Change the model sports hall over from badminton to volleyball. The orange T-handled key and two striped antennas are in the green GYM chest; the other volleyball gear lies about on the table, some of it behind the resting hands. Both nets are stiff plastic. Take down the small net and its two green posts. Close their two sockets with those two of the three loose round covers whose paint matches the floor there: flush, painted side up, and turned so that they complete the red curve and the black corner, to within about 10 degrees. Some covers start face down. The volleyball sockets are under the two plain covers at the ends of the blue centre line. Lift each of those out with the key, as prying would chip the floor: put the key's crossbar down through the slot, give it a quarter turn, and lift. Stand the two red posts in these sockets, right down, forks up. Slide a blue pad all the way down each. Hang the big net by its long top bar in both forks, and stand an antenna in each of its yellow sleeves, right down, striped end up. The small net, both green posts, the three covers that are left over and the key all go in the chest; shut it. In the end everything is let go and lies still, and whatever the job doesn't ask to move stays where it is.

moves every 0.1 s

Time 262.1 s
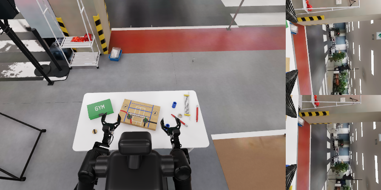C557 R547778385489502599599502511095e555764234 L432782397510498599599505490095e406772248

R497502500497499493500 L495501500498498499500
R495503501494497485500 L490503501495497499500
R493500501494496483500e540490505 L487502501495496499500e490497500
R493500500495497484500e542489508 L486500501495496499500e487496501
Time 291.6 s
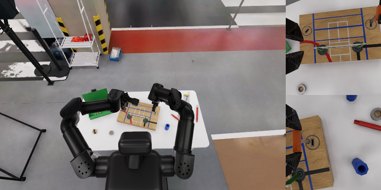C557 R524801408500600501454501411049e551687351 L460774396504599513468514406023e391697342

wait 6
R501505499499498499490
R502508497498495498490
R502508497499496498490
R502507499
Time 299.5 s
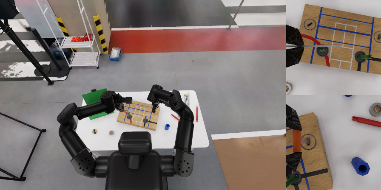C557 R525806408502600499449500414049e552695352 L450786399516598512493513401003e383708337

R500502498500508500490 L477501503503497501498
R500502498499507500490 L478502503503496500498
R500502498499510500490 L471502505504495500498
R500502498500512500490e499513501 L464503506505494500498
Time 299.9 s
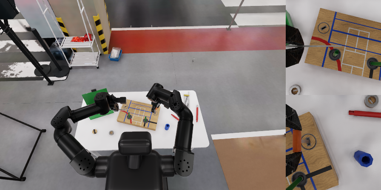C557 R525806407502600499438500422049e551697352 L439787401515597518500519402003e376709331

R500502499500508500490e501511501 L478502503503496500498
R500503499499508500490 L477504502503496500498
R500502499499511500490 L471505505505496500498
R500502499500512500490 L464506505505494501498
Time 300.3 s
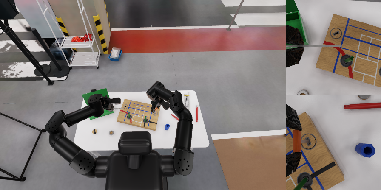C557 R525806407501600498427500432049e551701353 L427788403513596525507524403003e370710325

R500503499500508500490 L478505503503496501498
R500502499500508500490 L478507502502496500498
R500502499500511500490 L471509505504495500498
R500503499499512500490 L463511506505494500498
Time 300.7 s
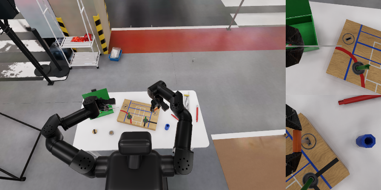C557 R525806407501600498418500443049e551703353 L416791405511594531513530405003e365711319

R500503499499507500490 L477508503503496500498
R500502499500507500490 L477510503503496500498
R500502499500511500490 L473514505505495499498
R501503499499513500490 L465518504505493499498
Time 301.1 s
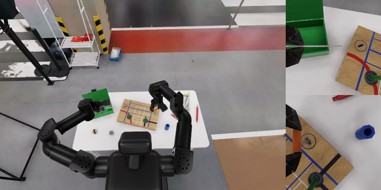C557 R524806407501600498411500455049e550705353 L405795407509592538519535408003e362713313

R501503499500508500490 L479512502502496500498
R501503499500507500490e502498500 L484518502502496500498
R500502499500511500490e502499500 L483526504505495499498
R501502499500512499490 L478533501505494499498
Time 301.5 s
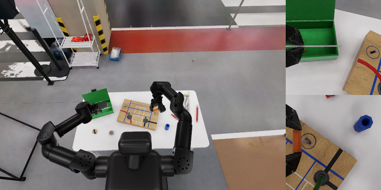C557 R524806407501600498405500469049e552705352 L398803409508590544526541412003e361715310

R501503499500507500490 L486520499502496500498
R501503499499510500490 L494516499500498500498
R501502499499516500490 L496518502502499500498
R501503499500519500490 L498522500
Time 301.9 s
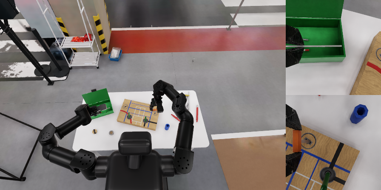C557 R524806407500600497401499488050e556707352 L394811409506588546529543414003e361718309

R501503499500519500490 L500523498
R501503498500518500490 L502521500
R501503498500518499490 L501521499
R500503498500518499490 L501513499500500500514
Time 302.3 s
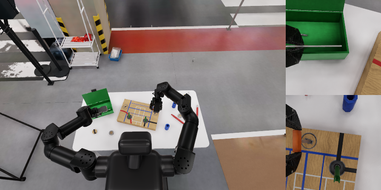C557 R524806407499600498401500516050e564706350 L394817410506588547529544415004e362720311

R500503497499518500490 L501506498499500500509
R500502497499519500490 L502506496498500500506
R500502497500518500490 L502507495
R500503497500510500490 L502496489
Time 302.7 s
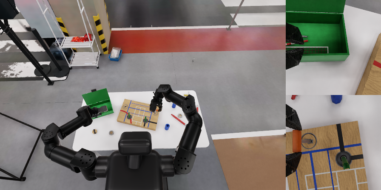C557 R524806407498600498409499541050e569705348 L394817410506588547529544415009e362720310

R500503497 L501486483
R500502497 L500489488
R500499497 L500486494
R500496497 L500485493
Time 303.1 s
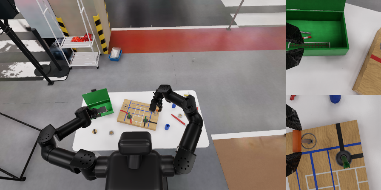C557 R524806407498600498410499543050e570705348 L394812404506589545529542414010e359718307

R500494498 L499484494
R499494501 L500488497
R499492501 L501494500
R499490500 L501498501
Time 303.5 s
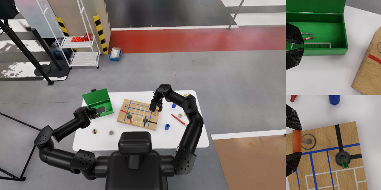C557 R524804406499600497410500543049e570704347 L394809403506589545529542414010e358716305

R499490501
R499490501
R498490501
R498490501
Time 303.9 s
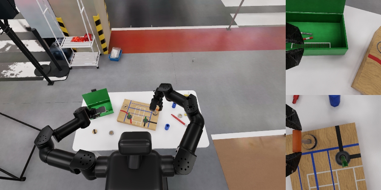C557 R524801406499600497410500543049e571703347 L394809403506589545529542414010e358716305

R498492501
R499495501
R498497500
R498497500
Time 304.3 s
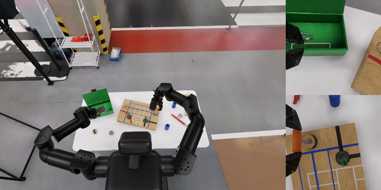C557 R524800406499600498409500543049e571702347 L394809403506589546529542414010e358716305

R498497500
R499498501
hold
hold
R493497487 L510499498503498495506
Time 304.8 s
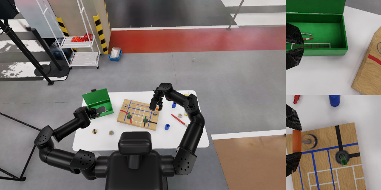C557 R524799406499600498410500543049e572701347 L395808403507588547530543415011e358716304

R486495474 L520499496505496491506
R482495466 L524500492504496491505
R489497478 L516500495502498494500
R490496478 L516500495503498494506
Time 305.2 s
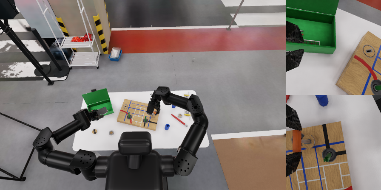C557 R518797396498600498410499543049e576698344 L402808401514584552539544419016e357716302

R488494472 L520499494504496491506
R483493466 L525501491504496490505
R490496478 L514500495503497494500
R490497478 L516501494502498493506
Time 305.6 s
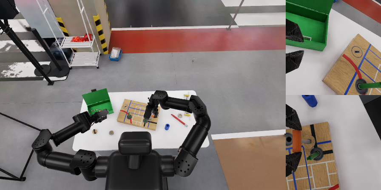C557 R513795386498600498410499543049e578696343 L410807399521579558549543424021e356717299

R487497472 L521499494503497491506
R482497465 L524501491503496490500
R489497479 L515501494502498493500
R489504480 L515501494502498493506
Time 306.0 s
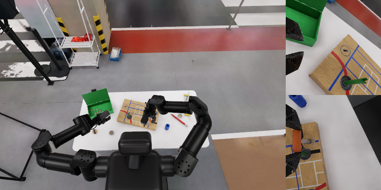C557 R507794376499600498410500543050e579694342 L418806397527573563557540428026e356717297

R486510475 L521500493503497490506
R483514466 L526502489503497489505
R488523473 L524503490502497489507
R491531480 L526503490502497488506
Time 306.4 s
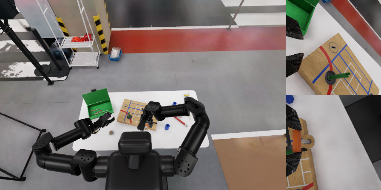C557 R501801367498600499410499543050e576697344 L428805395535564568567534434033e356719296

R494534482 L525503491502497489500
R497530487 L531504489502498487506
R499526492 L536502490503497484505
R501517497 L523505491501498489500
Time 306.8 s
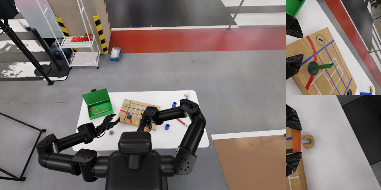C557 R500811363498600498409499542050e573702346 L440804392544553573575523438038e357723297

R501511498 L524507492500499489500
R501508500 L531503496502498485500
R501506500 L524506494501499489500
R501504500 L522509498500499490500
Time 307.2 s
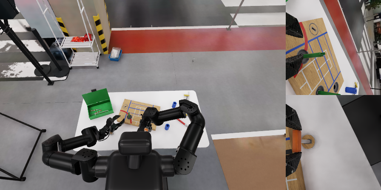C557 R500813363498600498409499543050e572704346 L450805391550543575579511440039e360729299

R500503499 L529506504502499485500
R500502499 L522507500501500490500
R501502499500499500521 L514512504499500496500
R501501499500499500521 L516509513500499495500
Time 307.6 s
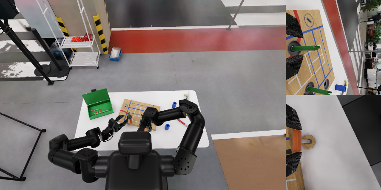C557 R500814363498600498409499542056e572704346 L458807393555535576581502441039e364735303

R500501500500500500519 L517507514500500496500
R500500500500500500509 L512508513
R500490500 L509506513
R500480500 L508504511
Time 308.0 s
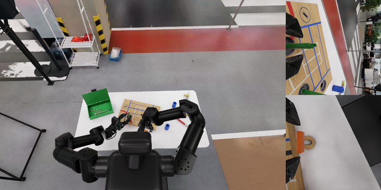C557 R500812362499600497409500542069e573703346 L463810398555534576581500441039e368740308

R499474502 L504502506500500500461
R499474502 L502500502500500500461
R499483501 L501500501500500500470
R498493501 L501500501500500500487
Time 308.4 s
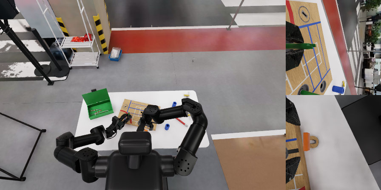C557 R500804363498600498409499542069e575699345 L464810399555534576581500441014e369740308

L501496501500500500487
L501492501500500500487
L501484500
L500479500
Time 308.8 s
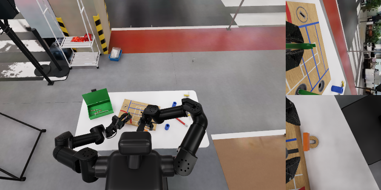C557 R500804363498600498409500542069e575699345 L464807399555535576581500441014e368739308

L501485501
L501488501
L500488500
L499486501
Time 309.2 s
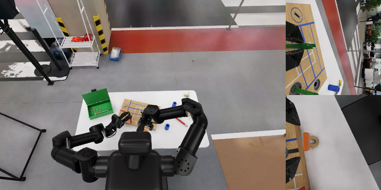C557 R500804363498600498409499542069e575699345 L464802399555535576581500441014e366736308

L499490501
L499492501
L499492501
L499491501
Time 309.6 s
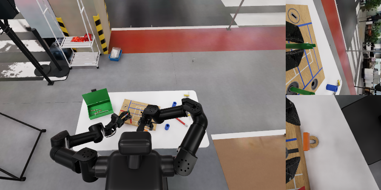C557 R500804363498600498409499542069e575699345 L464798399555535576581500441014e365734307

L500491500
L500493500
L499496501
L499498501
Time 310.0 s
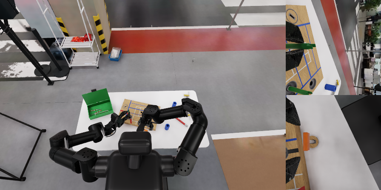C557 R500804363498600498409499542069e576698344 L464796399555535576581500441014e365733307

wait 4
R514497504501502501500 L491498506500499505490
R528494508502504502500 L482497511500497510490
R536494511503506502500 L479493515500497512490
R535494511503506502500 L481493514499498512490
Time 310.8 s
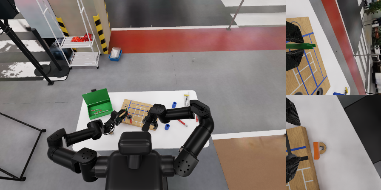C557 R510801366496600501412496547069e585697338 L457796403547543577582511444014e363729308

R535494510503506502500 L480493515500497512490
R535494511503506502500 L480494515500497511490
R535495510503505502500 L480495514499498511490
R535495511503506502500 L479495515499498512490
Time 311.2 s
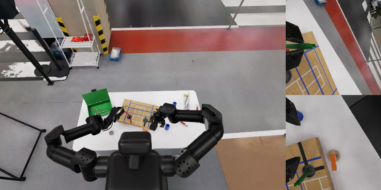C557 R525799370493600506416491553069e597696328 L448796409536552578581524447014e363725310

R535494510503506503500 L480495515499498512490
R534494511503506503500 L482497515498498511490
R535494511503507503500 L481498515498498511490
R536494512503507503500 L480497516498498512490
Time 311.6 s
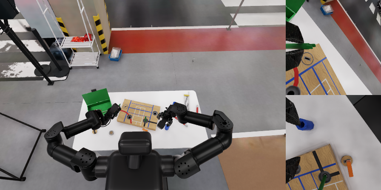C557 R538796374489599511421485559069e606697316 L439796414523560576577536448014e365722314

R536494512503507503500 L480498516498499512490
R536494513504508503500 L481498516498499512490
R536494512504508504500 L480500515497499512490
R536494511503508504500 L481500515497499511490
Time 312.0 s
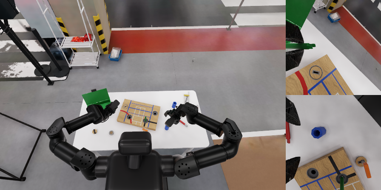C557 R552793378485598517428478566069e612700303 L430795420511566574571548447014e368720320

R536493512503508504500 L480502514496499511490
R536492513504508504500 L481504513495499512490
R536491513505510505500 L481504514496499512490
R535489513505510506500 L481504515496499511490
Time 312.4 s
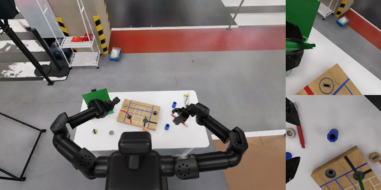C557 R566789382481595524438470572069e615703293 L422797425498571570562556445014e373718327

R534489512504509506500 L480505513495499511490
R533485512504511508500 L477507515494499513490
R532482511505514509500 L474510517492499515490
R522487508504510506500 L482507512495500510490
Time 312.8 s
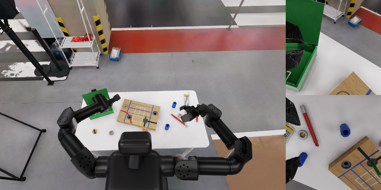C557 R578784386475591533453459578069e616706285 L413800431484575564552561441014e381716335

R509495504502504502500 L482508512495500510490
R502499502 L475516514491499514490
R502500501 L485510510494499510490
L487514508494500510490
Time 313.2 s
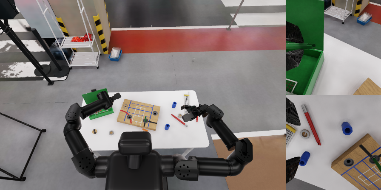C557 R579783386475591534455458579069e616707283 L406804436472578557543563435014e391715342

L482524509491500514490
L486526507491499513490
L489525504493499510490
L493520501496500506490
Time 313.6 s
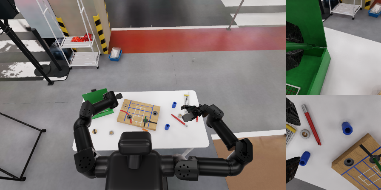C557 R579783386475591534455458579069e616707283 L401814439460578548534562429014e404719347

L498518499
L499521499
L500527499
L500526498
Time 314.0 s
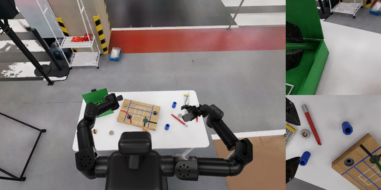C557 R579783386475591534455458579069e616707283 L400821440459577548533562429014e408724347

L500523497
L500518494499500500514
L500506498500500500508
L501501500500500500505
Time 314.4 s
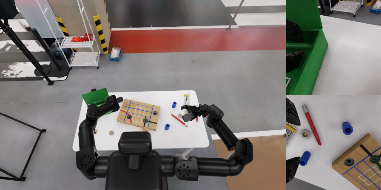C557 R579783386475591534455458579069e616707283 L400826438459577548533562429020e410727347

hold
hold
hold
hold
